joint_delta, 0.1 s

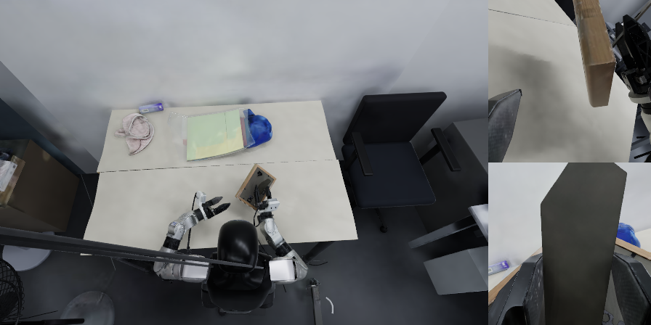R joints -19 -27 32 -12 37 -22 -24, 343 -83 154, 95 16 26, 24 -91 -33, 39. L joints -15 44 -2 -14 -83 39 -20, 289 73 122, 53 -84 -10, -57 -44 69, 81. Camera -120 -19 1192, 49 1 -87, 2 -100 0

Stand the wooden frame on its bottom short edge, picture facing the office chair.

R518515492501477468499461 L510466497465477491554500
